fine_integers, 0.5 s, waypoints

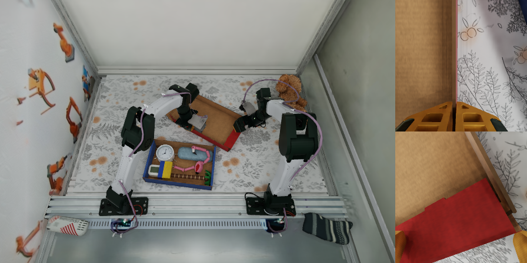R 378 -233 38, 15 36 -92, 47 -85 -25, 93. L 365 29 38, -12 -23 -97, -85 53 -1, 2. Camera -179 -1 946, 50 0 -87, 0 -100 0
37810,-23315,3765,-27239,-6457,-3384,9268,36460,2890,3828,14117,-25473,2056,244

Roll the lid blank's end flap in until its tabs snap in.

38616,-24687,3576,-28063,-6072,-3803,9090,36260,1935,3919,14172,-25310,2589,0
